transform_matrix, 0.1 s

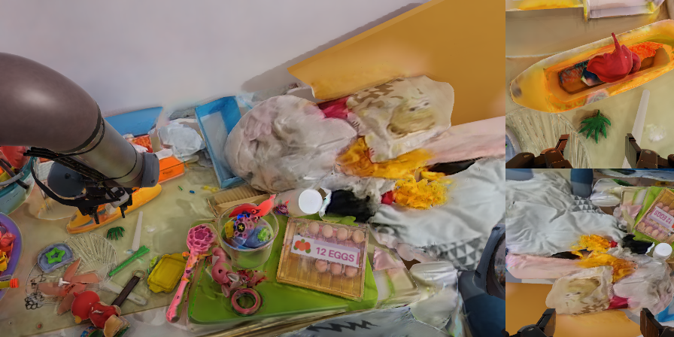R 374 -477 636, 50 -1 -87, -2 100 -2, 88. L 649 395 73, -1 1 -100, 8 -100 -1, 63. Camera -198 194 964, 72 -16 -67, -22 -97 0
right matrix: -0.869 -0.015 0.495 0.374 -0.025 1.000 -0.012 -0.477 -0.495 -0.023 -0.869 0.636; gripper: 0.088
left matrix: 0.997 0.081 -0.009 0.649 0.081 -0.997 0.009 0.395 -0.008 -0.010 -1.000 0.073; gripper: 0.063

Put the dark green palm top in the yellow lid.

left matrix: 0.998 0.059 0.000 0.650 0.059 -0.998 0.003 0.396 0.000 -0.002 -1.000 0.031
